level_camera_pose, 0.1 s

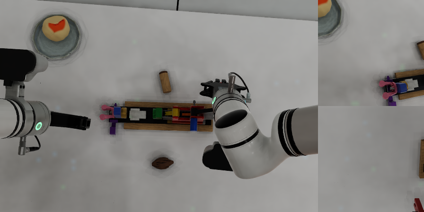R 130 853 228, 5 88 48, -99 0 10, 6. L -155 799 137, 30 95 10, 94 -28 -20, 20. Camera 910, 0 98 21, 100 0 0
R533713307505588548401500510006 L461700284530595510594472480020

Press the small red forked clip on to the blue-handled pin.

R533703308503588547400501505000 L466701282530595509592474469019
